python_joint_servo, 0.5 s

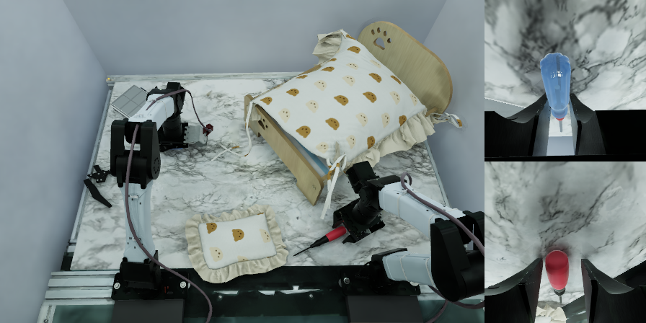R joints 14 73 29 -47 -1 77, 140 -232 16, -1 2 -100, -90 -44 0, 46. L joints -6 134 105 -60 -7 86, 450 315 13, 2 11 -99, -100 3 -1, 21. Camera -164 46 957, 50 1 -87, -1 -100 -2
right.servo_j([0.250, 1.268, 0.511, -0.812, -0.019, 1.348])
right.gripper.move(0.046)
left.servo_j([-0.097, 2.339, 1.833, -1.053, -0.119, 1.500])
left.gripper.move(0.021)

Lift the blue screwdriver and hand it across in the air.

right.servo_j([0.248, 1.226, 0.564, -0.908, -0.021, 1.344])
right.gripper.move(0.047)
left.servo_j([-0.099, 2.334, 1.837, -1.063, -0.119, 1.498])
left.gripper.move(0.000)
